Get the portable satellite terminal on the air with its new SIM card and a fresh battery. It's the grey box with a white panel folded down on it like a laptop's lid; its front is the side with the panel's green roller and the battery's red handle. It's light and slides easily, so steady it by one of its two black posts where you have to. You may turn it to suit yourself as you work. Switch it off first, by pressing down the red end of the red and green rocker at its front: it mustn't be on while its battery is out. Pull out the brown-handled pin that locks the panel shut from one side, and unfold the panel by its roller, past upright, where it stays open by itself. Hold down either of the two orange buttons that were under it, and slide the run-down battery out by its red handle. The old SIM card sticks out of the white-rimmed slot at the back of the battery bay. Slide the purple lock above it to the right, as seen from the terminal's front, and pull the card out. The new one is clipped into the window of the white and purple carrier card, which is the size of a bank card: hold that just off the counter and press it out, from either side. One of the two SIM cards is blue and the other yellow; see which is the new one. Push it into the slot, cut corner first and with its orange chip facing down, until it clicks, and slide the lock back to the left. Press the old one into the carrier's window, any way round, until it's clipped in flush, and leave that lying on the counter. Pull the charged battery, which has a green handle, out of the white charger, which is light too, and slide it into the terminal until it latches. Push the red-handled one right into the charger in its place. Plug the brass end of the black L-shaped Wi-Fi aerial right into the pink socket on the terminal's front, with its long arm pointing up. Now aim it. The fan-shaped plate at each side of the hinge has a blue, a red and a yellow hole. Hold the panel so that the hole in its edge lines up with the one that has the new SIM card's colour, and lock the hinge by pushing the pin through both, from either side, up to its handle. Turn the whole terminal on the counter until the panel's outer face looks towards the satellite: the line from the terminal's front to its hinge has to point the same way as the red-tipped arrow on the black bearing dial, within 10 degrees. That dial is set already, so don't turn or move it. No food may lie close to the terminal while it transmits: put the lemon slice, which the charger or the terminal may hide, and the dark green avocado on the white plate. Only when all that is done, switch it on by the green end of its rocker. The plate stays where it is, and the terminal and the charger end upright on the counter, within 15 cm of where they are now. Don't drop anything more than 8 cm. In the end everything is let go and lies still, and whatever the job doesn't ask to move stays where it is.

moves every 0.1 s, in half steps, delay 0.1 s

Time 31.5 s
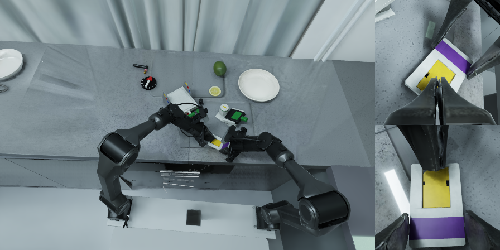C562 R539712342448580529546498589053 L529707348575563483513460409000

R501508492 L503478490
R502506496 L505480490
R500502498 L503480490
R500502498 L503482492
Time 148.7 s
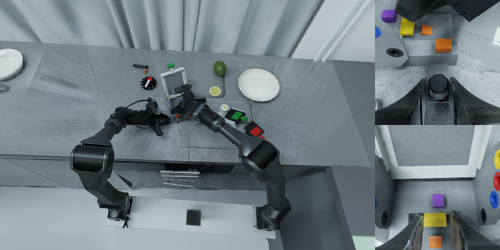C562 R496704390473573563591499541025 L480710373570565531541500409018

R500500504
hold
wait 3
R497504506
R493510513
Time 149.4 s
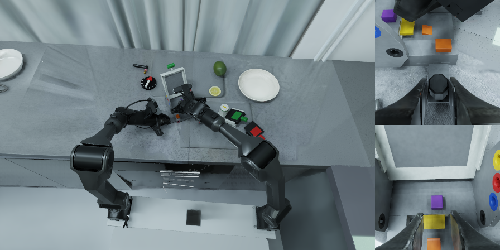C562 R497705391473572563592499540025 L480710373570565531541500409018

R491514517
R492516519
R492516519
R491514517
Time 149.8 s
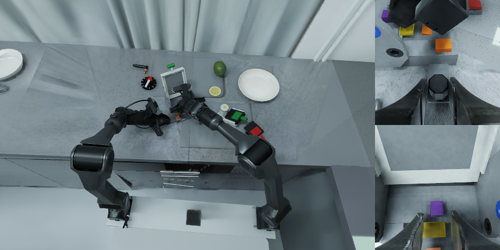C562 R496708393474573563592499540025 L480710373570565531541500409018

R485508507
R480500500
R477500492
R477500488
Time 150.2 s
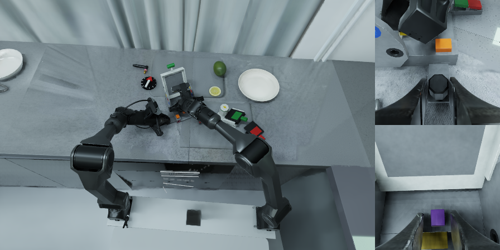C562 R494709395473572564592499540025 L480710373570565531541500409018

R479500488
R481500488
R479500486
R479500486
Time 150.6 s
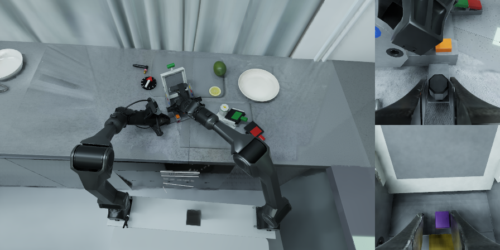C562 R492709395473572564592499540025 L480710373570565531541500409018

R483500487
R489502489
R489500489
R489500489
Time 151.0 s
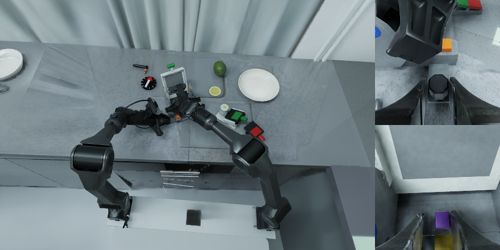C562 R491709394473572564592499539025 L480710373570565531541500409018

R489500489
R489500489
R491500491
R491500491
